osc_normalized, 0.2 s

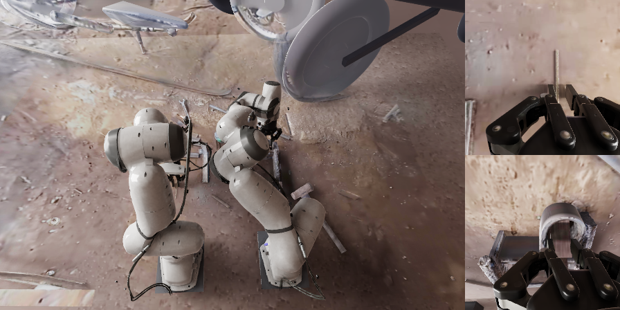R 522 -208 75, -36 -2 -93, -2 -100 3, 34. L 337 273 9, -44 1 -90, 5 100 -1, 24. Camera -164 11 1269, 46 -2 -89, -4 -100 1

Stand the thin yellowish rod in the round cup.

[0.000, 0.000, 0.000, 0.000, 0.000, 0.000, -0.07, -0.004, -0.005, -0.001, 0.007, 0.010, -0.004, 1.00]
